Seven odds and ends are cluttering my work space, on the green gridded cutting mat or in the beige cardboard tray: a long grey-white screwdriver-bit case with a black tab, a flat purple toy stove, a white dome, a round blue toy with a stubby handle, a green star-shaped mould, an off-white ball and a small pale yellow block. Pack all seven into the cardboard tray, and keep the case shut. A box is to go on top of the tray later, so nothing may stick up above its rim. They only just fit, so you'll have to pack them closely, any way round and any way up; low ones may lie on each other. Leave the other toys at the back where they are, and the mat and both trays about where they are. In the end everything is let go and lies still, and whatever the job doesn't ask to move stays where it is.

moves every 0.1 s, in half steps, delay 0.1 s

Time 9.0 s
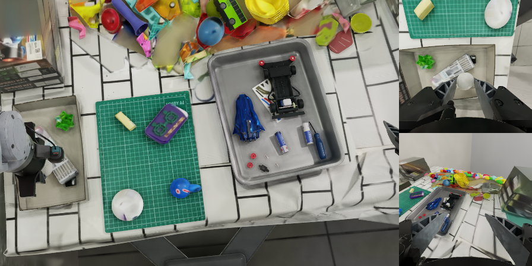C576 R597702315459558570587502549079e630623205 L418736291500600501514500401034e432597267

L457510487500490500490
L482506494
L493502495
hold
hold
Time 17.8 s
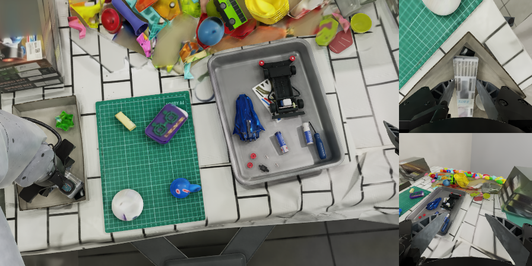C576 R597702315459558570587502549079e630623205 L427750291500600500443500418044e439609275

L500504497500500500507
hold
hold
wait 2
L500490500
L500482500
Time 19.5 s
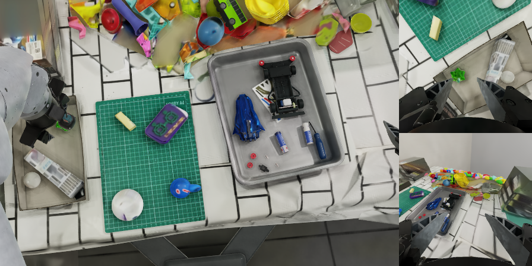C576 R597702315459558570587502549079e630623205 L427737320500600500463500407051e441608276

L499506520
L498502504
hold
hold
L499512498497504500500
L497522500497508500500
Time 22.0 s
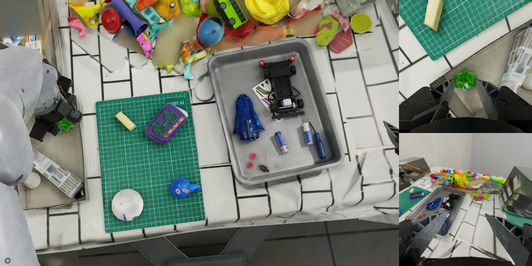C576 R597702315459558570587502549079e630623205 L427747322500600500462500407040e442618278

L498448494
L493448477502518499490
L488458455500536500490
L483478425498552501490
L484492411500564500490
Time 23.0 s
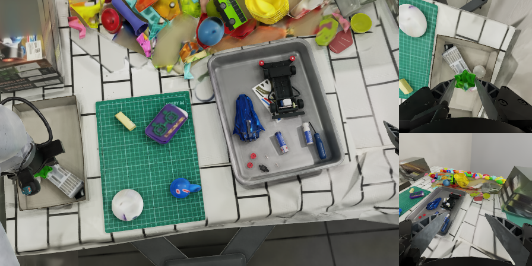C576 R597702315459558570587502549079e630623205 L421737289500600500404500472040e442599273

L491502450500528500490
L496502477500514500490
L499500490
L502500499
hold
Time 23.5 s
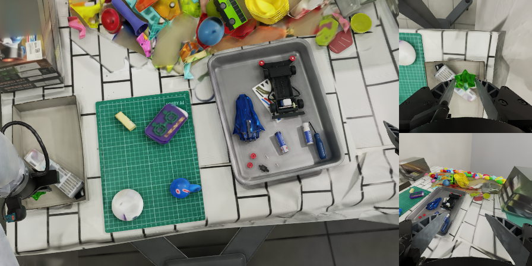C576 R597702315459558570587502549079e630623205 L419737283500600500401500484040e442598272

hold
L502504499
L500506500500504500490
L500512497
L502518496
L502524493
L502530490
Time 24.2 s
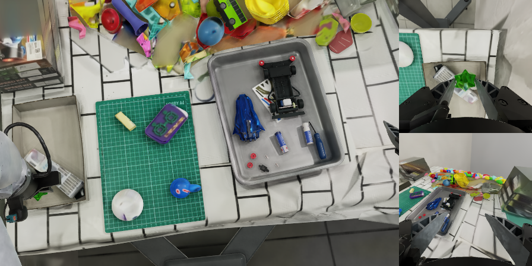C576 R597702315459558570587502549079e630623205 L420740283500600500401500486040e442601273

L501532489
L501532492
L499528496
L499522496
L499516496
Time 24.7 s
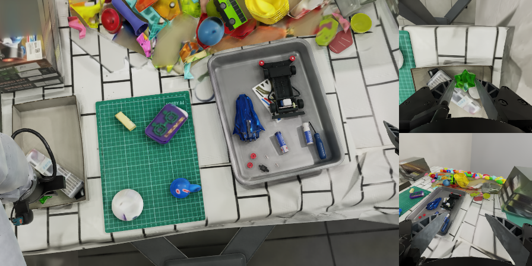C576 R597702315459558570587502549079e630623205 L420747282500600500401500486040e441606275

L500510497
L500506497500498500514
L500504497500498500506
L499504496
L499502496
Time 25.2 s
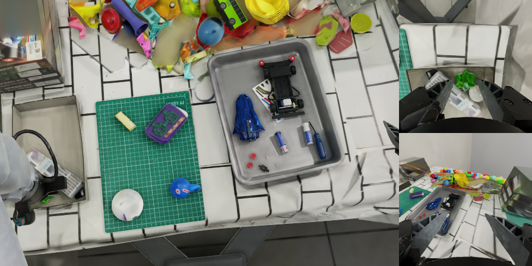C576 R597702315459558570587502549079e630623205 L420748282500600500401500485046e441607275

L499502498
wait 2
L500492497
L499482498
L500462503
L503448503
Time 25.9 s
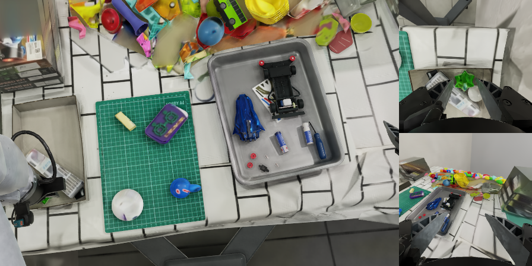C576 R597702315459558570587502549079e630623205 L420745281500600499401500485046e442604275

L531446502502514499508
L557448499502524499508
L598470495500540500521
L626490489500552500517
L639504483499556498517
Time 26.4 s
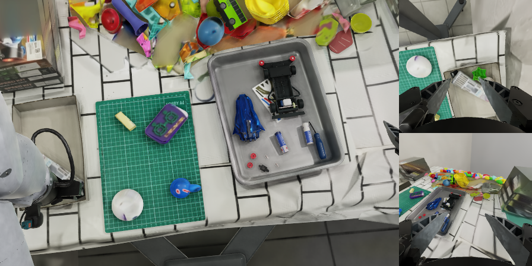C576 R597702315459558570587502549079e630623205 L438736280500600500401500512069e454595273

L633508483500554500510
L613516484500548500505
L596522486500542500500
L562526489500528500500
L535526491499520498500e494524511
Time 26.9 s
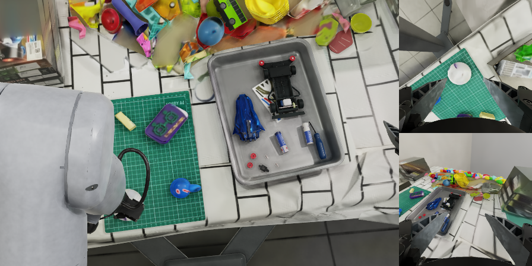C576 R597702315459558570587502549079e630623205 L464740277500600500412500548078e470597274

L511516498498510501500e479514510
L507506499
hold
hold
hold
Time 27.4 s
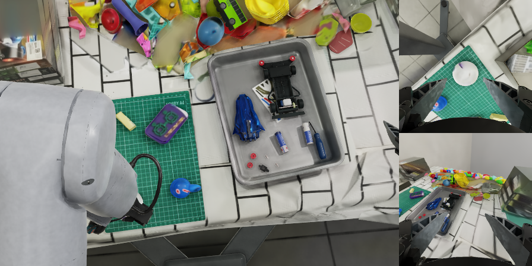C576 R597702315459558570587502549079e630623205 L466742276500600500414500552078e469600276

L497510500
L497518500
L497528500
L498534501e478534514
L499532498e474532512
L503526497
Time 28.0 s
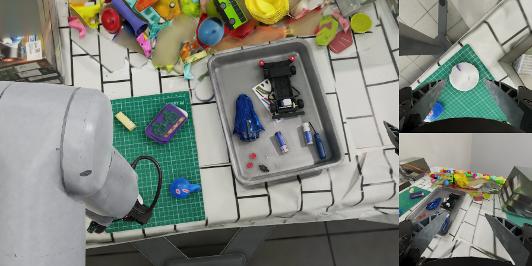C576 R597702315459558570587502549079e630623205 L465749277499600500414500552078e468605278

L502516499
L500508500
L500504500502500499478
L500502500502500499478
L497498503503500500488
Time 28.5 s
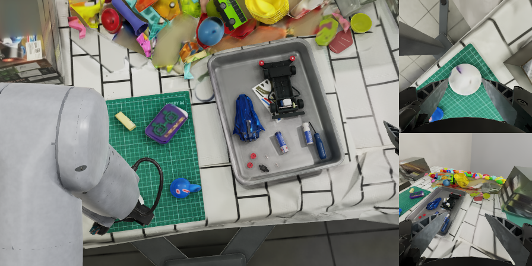C576 R597702315459558570587502549079e630623205 L466751276500600499414501552067e466608279

L497498503501500502490
L497498503500500500490e490502501
L498498501500500500490e490502501
hold
hold
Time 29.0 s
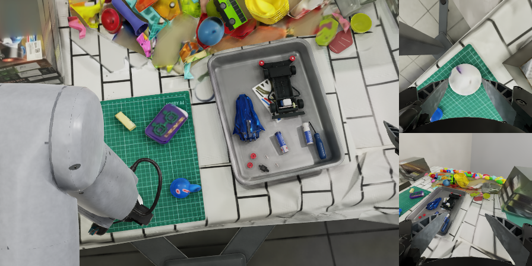C576 R597702315459558570587502549079e630623205 L465751276500600500414500552067e465607279

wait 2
L498490501
L500482500
L501462502
L503446500
L486434517502506499490
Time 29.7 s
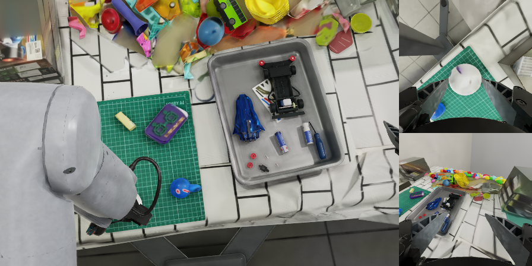C576 R597702315459558570587502549079e630623205 L465742276500600499415501553067e464600276

L469430532502514499490
L432458562501526502490
L405486582501536502490
L390502590504536502490
L392510586503538500490
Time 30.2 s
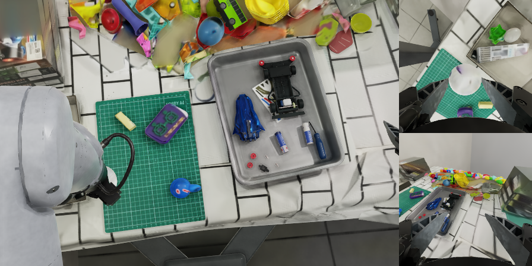C576 R597702315459558570587502549079e630623205 L448735291501600500432501573067e461595274

L404516572501534502490
L417518563501528502490
L444516543500520500490
L461512528500512500490
L482508510
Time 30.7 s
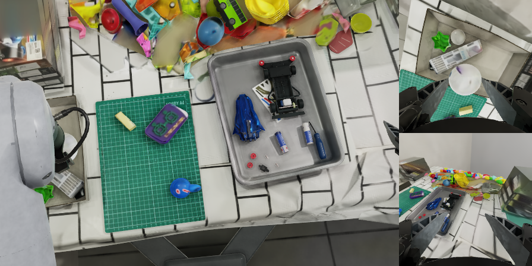C576 R597702315459558570587502549079e630623205 L430738305500600500451500587067e455603277

L494504502
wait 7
L497502500
L497506503
L497512503
L499518498
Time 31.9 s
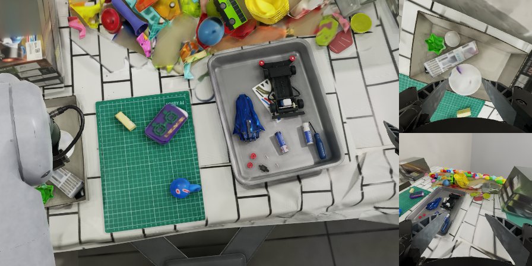C576 R597702315459558570587502549079e630623205 L429739306501600500452500588067e454606278

L504526499
L507530502
L507534502
L506534500
L503528500
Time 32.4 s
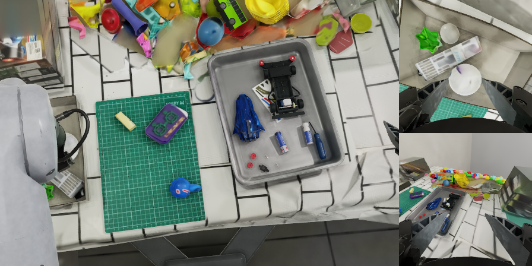C576 R597702315459558570587502549079e630623205 L431747306501600500452500588067e453611279

L500522500
L498516501
L500510500
L498504501501498502514
L500502503501498502512
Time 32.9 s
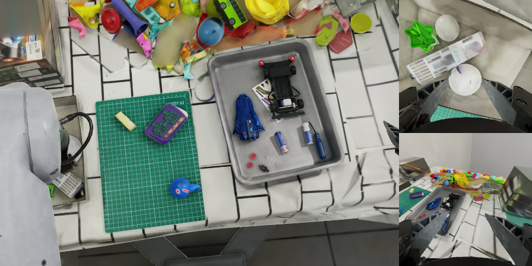C576 R597702315459558570587502549079e630623205 L430750306500600500452500588070e453615280

L500502500500500500508
hold
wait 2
L500490500
L500482500
L500464503
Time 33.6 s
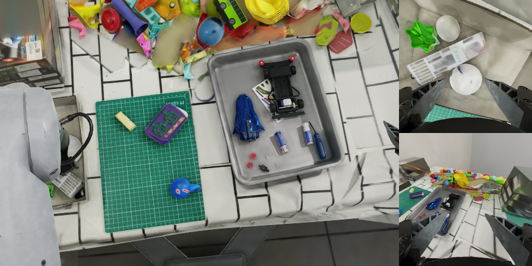C576 R597702315459558570587502549079e630623205 L430749306500600500451500587078e453613279

L500450503
L507444508501492502500
L515444508501484502500
L526460512500464500500
L531474515500444500500
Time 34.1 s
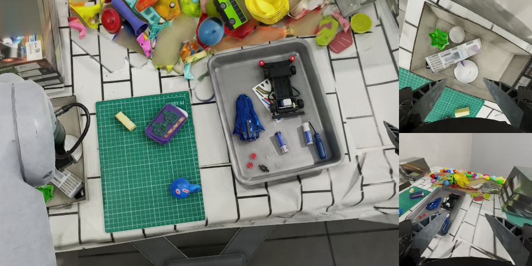C576 R597702315459558570587502549079e630623205 L433737307500600500438500578078e454604277

L539486514502438499500
L537490516502436499500
L537496513500434500500
L539498514500434500500
L540498513500436500500
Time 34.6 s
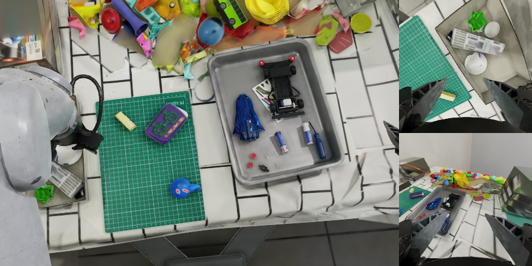C576 R597702315459558570587502549079e630623205 L442736309500600499404500526078e454601276

L536498514500436500500
L537498513502436499500
L539500511500436500500
L538500507498438501500e522504504
L539502509500438500500e521504503
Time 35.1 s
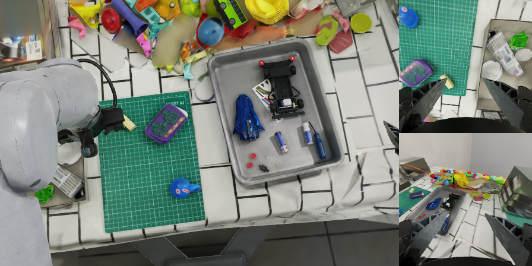C576 R597702315459558570587502549079e630623205 L451736312501600500407500463078e456601276

L538504507501436502500
L538504507500436500500
L539502506499438498495
L538502507500436500495
L539504506500434500500
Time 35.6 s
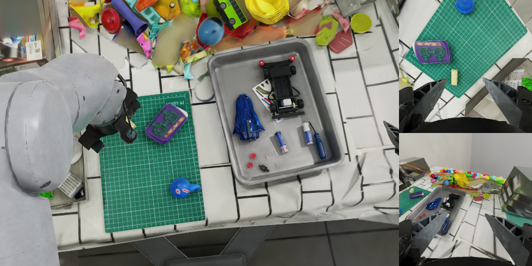C576 R597702315459558570587502549079e630623205 L460736314500600500446500416074e458603277

L541506504499436498500
L539506506499436498500
L539506506500434500500
L541508504500434500500
L544508505499436498500
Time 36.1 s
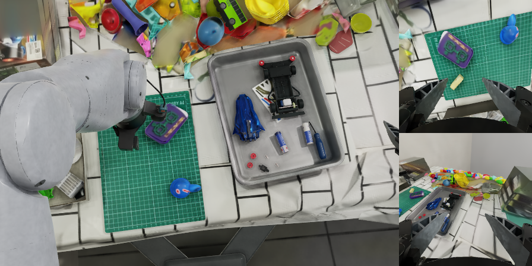C576 R597702315459558570587502549079e630623205 L470738316499600500507500400074e457606278

L542510506499436498500
L541512507502434499500
L541516504502434499500
L539520503499436498500
L530522501499446498500
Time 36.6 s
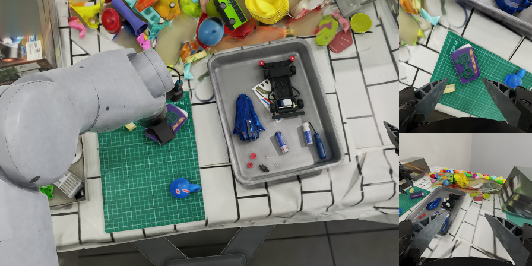C576 R597702315459558570587502549079e630623205 L480741317500600500565500424074e455612280

L518524500500454500500
L507516499500474500500
L503506497
hold
hold
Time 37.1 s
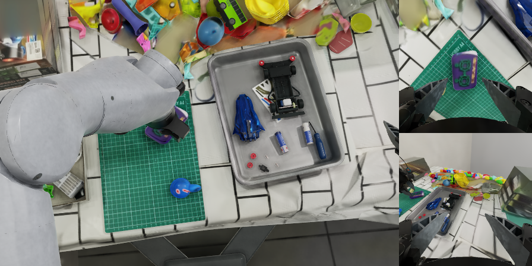C576 R597702315459558570587502549079e630623205 L483744317500600500579500439074e455617280

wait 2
L500508503
L500518503
L502526499
L503528497
L502520499
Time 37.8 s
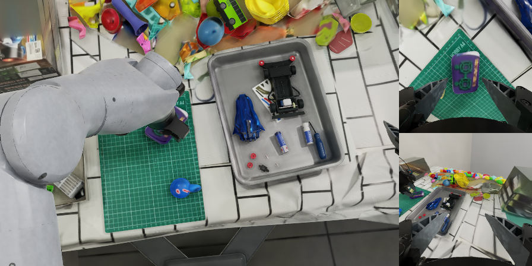C576 R597702315459558570587502549079e630623205 L483748318500600500579500439074e455619281

L502510499
L502502499500500500474
L502500499500500500474
L502500499500502500486
L502500499500502500489
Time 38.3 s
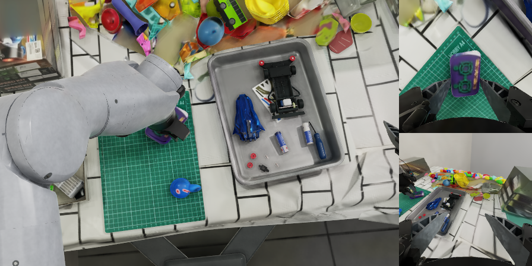C576 R597702315459558570587502549079e630623205 L483749317500600500579500439059e456621281

L502500499500500500489
L502500499500500500489
L500490500
L500482500
L500464503
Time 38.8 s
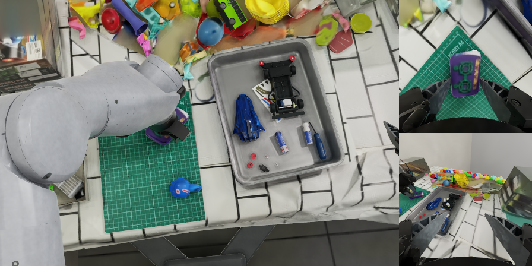C576 R597702315459558570587502549079e630623205 L483748317500600500579500438059e455619281

L500450503
L490440506501506502490
L481438506500512500490
L464452507500534500490
L447468506503554500490
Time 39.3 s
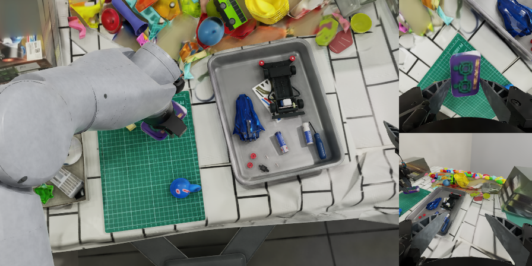C576 R597702315459558570587502549079e630623205 L478735317500600500564500423059e453609278

L437486504500560500490
L434494504500562500490
L431498506500562500490
L432498503500562500490
L431498506501562502490
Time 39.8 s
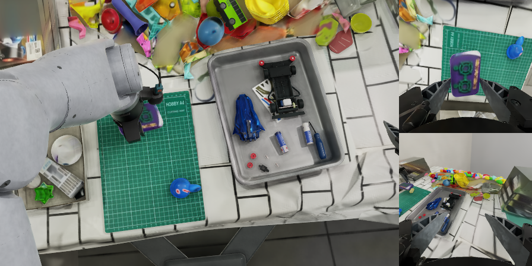C576 R597702315459558570587502549079e630623205 L464734318501600500514500401059e450605277

L433500505500564503490
L434500504500564500490
L434500506500562500490
L433500508501562502490
L436502505501564502490
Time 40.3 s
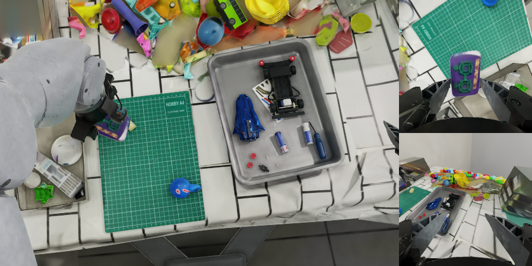C576 R597702315459558570587502549079e630623205 L448734319500600500452500412059e448604276

L436502502500564500490
L437504504500562500490
L438506501500562500490
L439506500500562500490
L439508500500562500490
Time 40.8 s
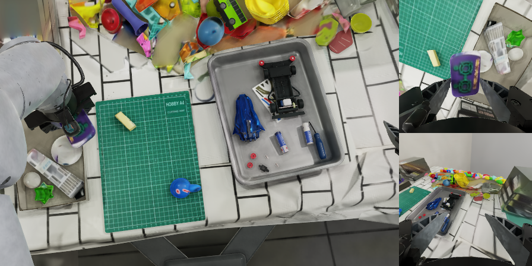C576 R597702315459558570587502549079e630623205 L433735320500600500409500458059e444606276

L439508500500562500490
L439510497500562500490
L441510498500562500490
L451508498500550497490
L459506498500538497490
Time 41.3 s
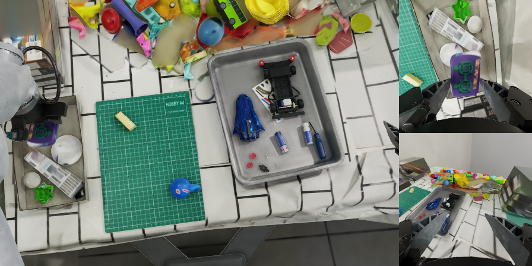C576 R597702315459558570587502549079e630623205 L419736320500600500401500515059e439609275

L476504500500520500490
L492504499
hold
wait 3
L500504500
L499506498
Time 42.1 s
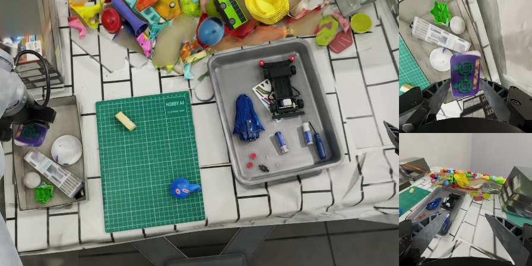C576 R597702315459558570587502549079e630623205 L416737320500600500403500524059e438611275

L500512497
L500518500
L498526504
L498532510
L498534507
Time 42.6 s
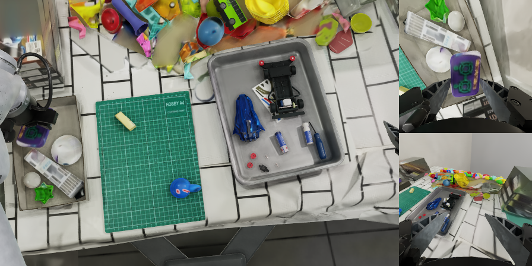C576 R597702315459558570587502549079e630623205 L416742321500600500403500524059e438615276

L498534504
L498530501
L502524499
L502516499
L500510500
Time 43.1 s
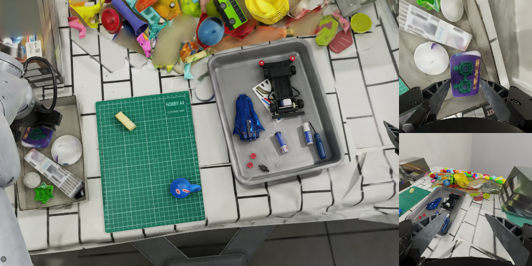C576 R597702315459558570587502549079e630623205 L415749321500600500403500524059e438622277

L500504500500500500514
L500502500500500500506
hold
hold
hold
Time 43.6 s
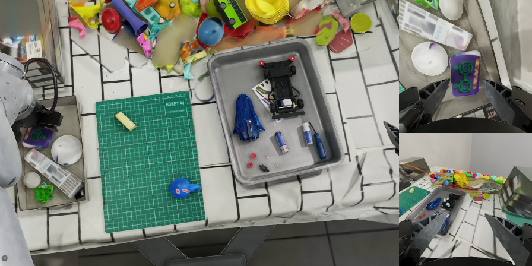C576 R597702315459558570587502549079e630623205 L415749321500600500403500524065e438622277

hold
L500492500
L500482500
L498462501
L498446501
L520440493501490502500
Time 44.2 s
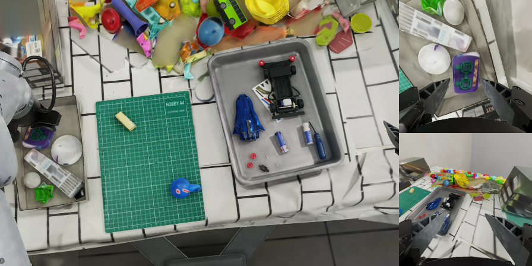C576 R597702315459558570587502549079e630623205 L415743321500600500403500524065e439616276

L544440483501480502500
L585462467500464500500
L610484456500450500500
L625496443497448497500
L622498442499448498500
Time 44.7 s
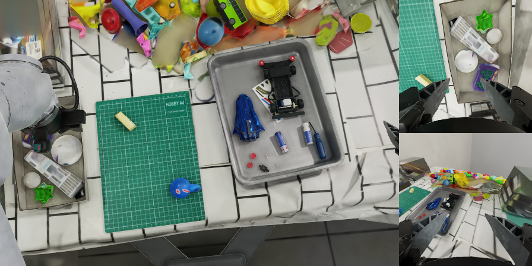C576 R597702315459558570587502549079e630623205 L436736312500600500401500485064e445603275

L622500442499450498495
L622500442499450498495
L621502441498448501500
L621504441498448501500
L622510440499450498500
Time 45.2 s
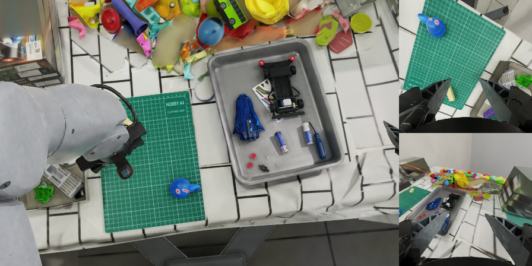C576 R597702315459558570587502549079e630623205 L470737297500600501426501433060e455600276

L621514438499450498500
L605518444496458498500
L590522451497466497500
L559524470499476498500
L534524478497486500500
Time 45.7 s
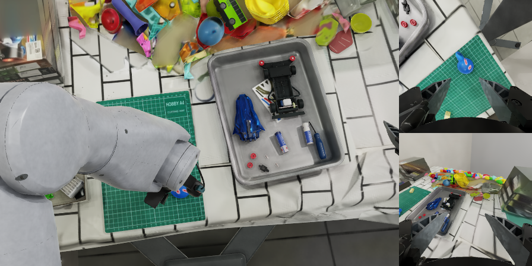C576 R597702315459558570587502549079e630623205 L491742286500600500452500413060e460604278

L513514494500492500500
L506506495
hold
hold
hold
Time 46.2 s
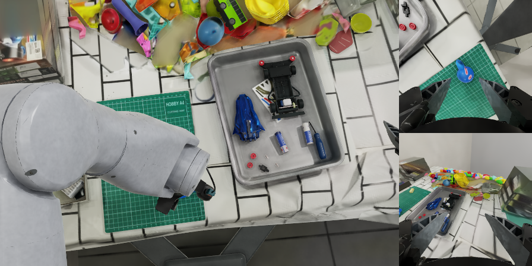C576 R597702315459558570587502549079e630623205 L492743285500600500455500411060e461608279

L500508500
L497516500500498500500
L497526500
L499532498
L499528498
L499524498
